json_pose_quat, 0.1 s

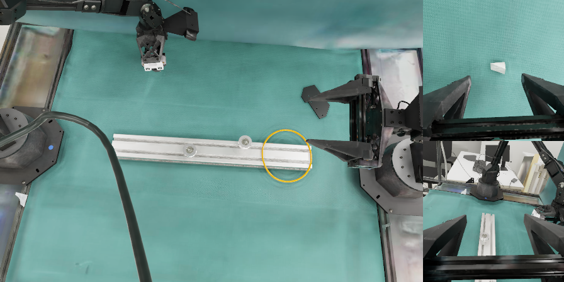R 1 -180 297, -1 100 -2, 98 1 19, 66. L 270 162 44, 1 -1 -100, -99 -16 -1, 59. Camera -227 -21 778, 34 2 -94, 8 -100 1
{"right": {"position": [0.001, -0.180, 0.297], "rotation": [0.446, -0.454, -0.553, -0.538], "gripper": 0.066}, "left": {"position": [0.270, 0.162, 0.044], "rotation": [0.002, 0.763, -0.647, 0.007], "gripper": 0.059}}

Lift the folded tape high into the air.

{"right": {"rotation": [0.446, -0.455, -0.553, -0.537]}, "left": {"position": [0.269, 0.162, 0.030], "rotation": [0.003, 0.764, -0.646, 0.003], "gripper": 0.058}}
